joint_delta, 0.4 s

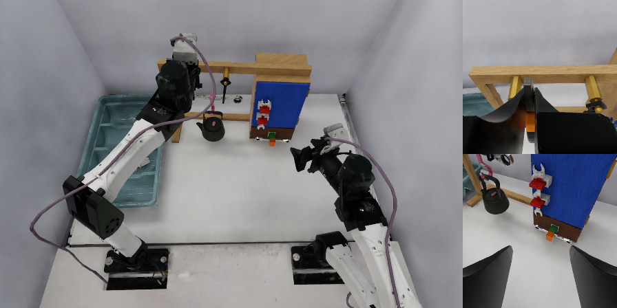R joints 10 33 39 -11 -14 -2, 261 -220 299, 91 40 -10, 40 -91 2, 68. L joints -34 93 96 -4 -31 2, 462 112 426, 100 -4 -2, -4 -100 -4, 10. Camera -167 10 942, 53 -2 -85, -2 -100 1

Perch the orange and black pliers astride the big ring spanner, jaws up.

R500514490526504515501 L514541528516523484490
